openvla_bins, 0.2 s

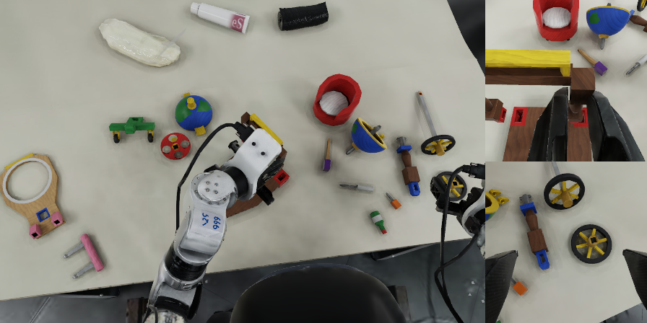R 372 45 604, 17 -41 89, 97 23 -8, 82. L 61 -7 607, 65 -36 67, 67 70 -27, 14. Camera 686, 0 -37 -93

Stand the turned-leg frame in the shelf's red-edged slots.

128 128 128 128 128 128 255 129 129 132 125 127 126 0
